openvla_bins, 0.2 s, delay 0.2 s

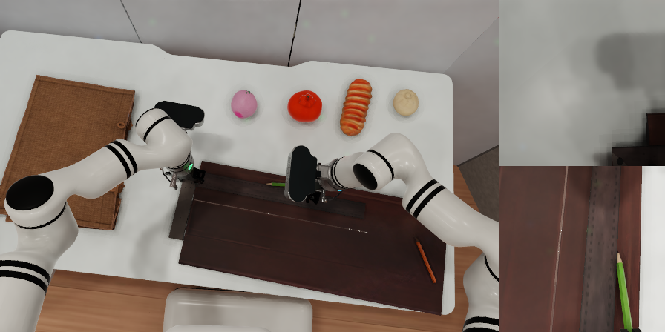R 127 44 930, -20 15 97, 11 -98 17, 6. L -144 30 971, -1 25 97, 98 19 -4, 32. Camera 971, 0 -24 -97

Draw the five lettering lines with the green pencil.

150 131 127 128 128 128 0 128 128 128 128 128 128 0
